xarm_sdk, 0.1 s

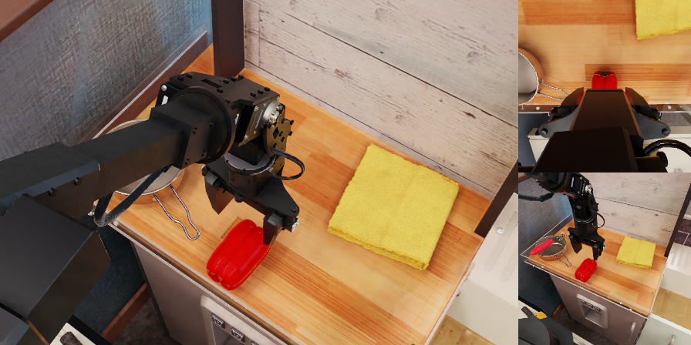R 247 39 87, -2 1 -100, 2 -100 -1, 50. Camera 19 -147 614, 43 33 -84, 60 -80 0
arm.set_servo_cartesian([246.6, 38.5, 87.0, -179.4, 1.1, 1.1])
arm.set_gripper_position(793)

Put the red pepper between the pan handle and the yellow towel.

arm.set_servo_cartesian([257.2, 12.6, 134.8, -179.8, -0.1, 1.0])
arm.set_gripper_position(815)
